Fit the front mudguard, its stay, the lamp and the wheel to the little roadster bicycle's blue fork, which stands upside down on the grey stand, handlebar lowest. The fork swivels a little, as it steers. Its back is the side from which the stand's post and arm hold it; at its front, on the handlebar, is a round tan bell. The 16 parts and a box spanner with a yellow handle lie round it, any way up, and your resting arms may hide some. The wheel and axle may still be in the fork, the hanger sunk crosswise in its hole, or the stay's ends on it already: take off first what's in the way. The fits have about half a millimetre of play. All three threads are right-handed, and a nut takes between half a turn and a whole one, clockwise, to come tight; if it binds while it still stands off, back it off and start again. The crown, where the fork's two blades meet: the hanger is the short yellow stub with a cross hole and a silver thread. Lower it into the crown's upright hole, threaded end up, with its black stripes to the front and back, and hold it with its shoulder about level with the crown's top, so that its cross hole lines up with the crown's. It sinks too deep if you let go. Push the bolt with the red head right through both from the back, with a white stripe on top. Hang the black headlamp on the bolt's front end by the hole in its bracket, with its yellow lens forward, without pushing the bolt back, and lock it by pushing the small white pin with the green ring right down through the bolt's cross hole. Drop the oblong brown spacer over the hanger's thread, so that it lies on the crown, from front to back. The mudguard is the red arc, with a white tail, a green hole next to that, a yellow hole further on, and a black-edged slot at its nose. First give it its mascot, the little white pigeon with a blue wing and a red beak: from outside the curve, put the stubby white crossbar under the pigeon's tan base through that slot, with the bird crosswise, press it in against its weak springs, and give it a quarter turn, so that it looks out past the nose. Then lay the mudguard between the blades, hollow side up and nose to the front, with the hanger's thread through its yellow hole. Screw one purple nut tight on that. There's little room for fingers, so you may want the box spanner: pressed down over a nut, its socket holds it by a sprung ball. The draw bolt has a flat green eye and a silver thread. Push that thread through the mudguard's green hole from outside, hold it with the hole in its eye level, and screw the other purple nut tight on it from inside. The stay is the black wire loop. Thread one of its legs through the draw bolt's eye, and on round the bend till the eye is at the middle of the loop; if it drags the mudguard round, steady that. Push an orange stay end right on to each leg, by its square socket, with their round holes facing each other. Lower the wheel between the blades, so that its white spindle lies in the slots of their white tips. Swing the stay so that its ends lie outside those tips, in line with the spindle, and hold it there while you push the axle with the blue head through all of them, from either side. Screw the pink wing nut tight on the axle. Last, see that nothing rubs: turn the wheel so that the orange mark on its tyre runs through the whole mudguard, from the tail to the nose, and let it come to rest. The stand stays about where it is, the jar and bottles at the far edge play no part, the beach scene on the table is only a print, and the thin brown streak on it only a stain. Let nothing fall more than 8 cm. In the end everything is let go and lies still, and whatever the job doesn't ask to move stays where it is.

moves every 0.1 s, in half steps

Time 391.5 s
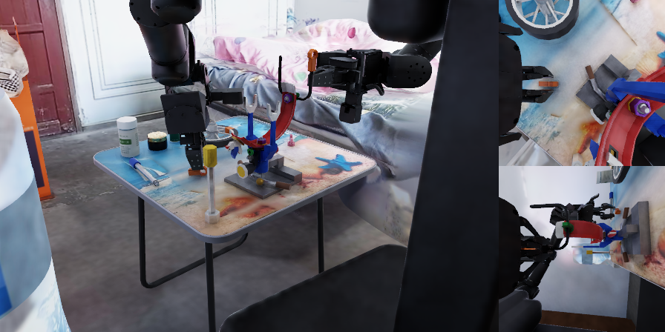C524 R536558494424498435565500424005e635504522 L471612497512599497489498401026e473506430

L500510498
L502508498
L500508498
L502508500
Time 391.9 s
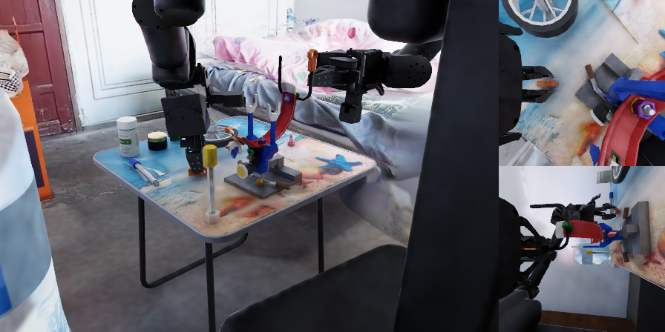C524 R536558494424498435565500424005e635504522 L471613496512599497489498401026e474507431

L500508500
L502508500
L500506500
L502506498
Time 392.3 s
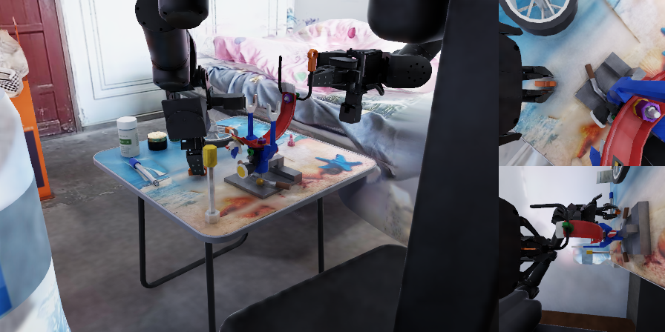C524 R536558494424498435565500424005e635504522 L471615496512599497489498401026e476508431

L500508500
L502510500e514516500
L500508500
L504504501
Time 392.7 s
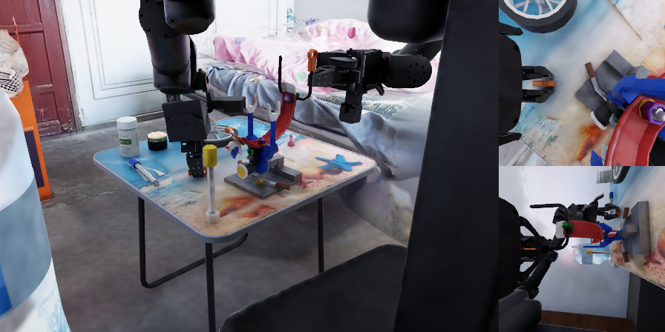C524 R536558494424498435565500424005e635504522 L471616496512599496489498401026e477510431

hold
L502500502500498500474
L502498502500498500474
L504498501500500498484
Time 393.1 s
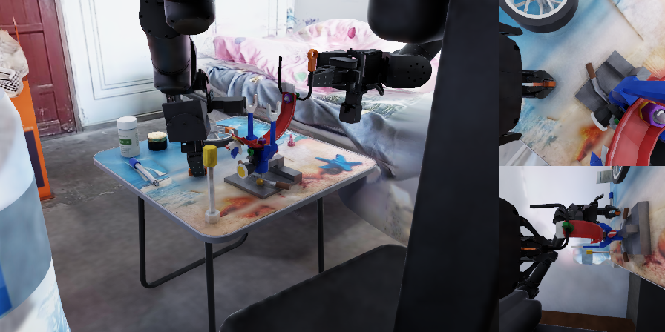C524 R536558494424498435565500424005e635504522 L471616496512599496489498401012e477510431

L504498501500500498489
L502498502500500500489
L500500502500500500489
hold
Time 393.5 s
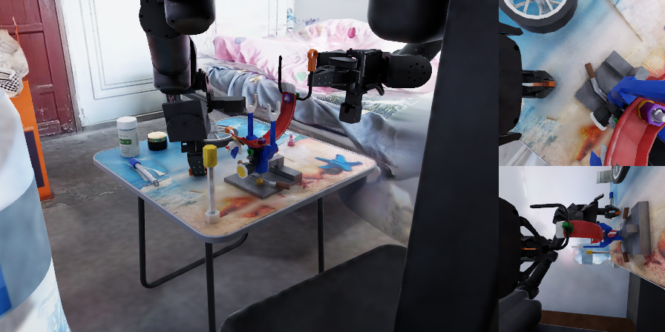C524 R536558494424498435565500424005e635504522 L471616496512599496489498401012e478510431

hold
hold
hold
L502488500
L502476500
